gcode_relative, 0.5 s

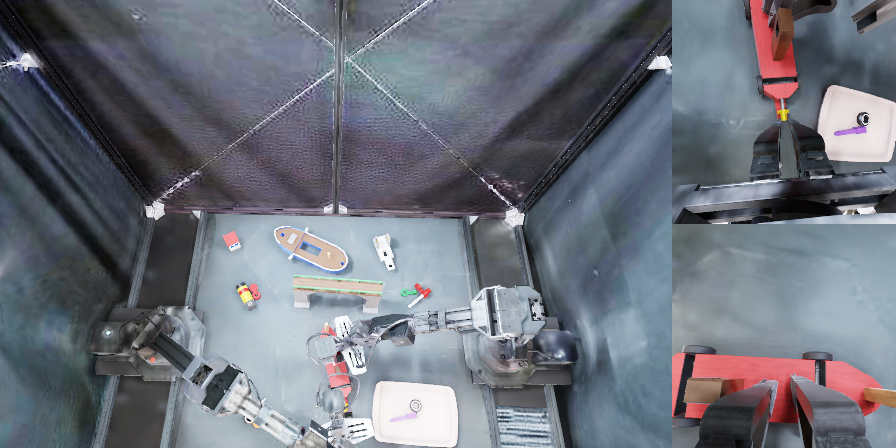R -29 1 43, -16 49 -86, 95 32 1, 9. L -174 -36 30, 52 -11 -85, 18 -96 24, 9. Camera -222 6 1251, 44 0 -90, 2 -100 1

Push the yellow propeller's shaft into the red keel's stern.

T1 G91 G1 X-0.3 Y0.3 Z0.2 A0.0 B0.0 C0.0 S9.1
T2 G91 G1 X-3.2 Y0.3 Z0.9 A0.0 B-0.1 C0.0 S0.0
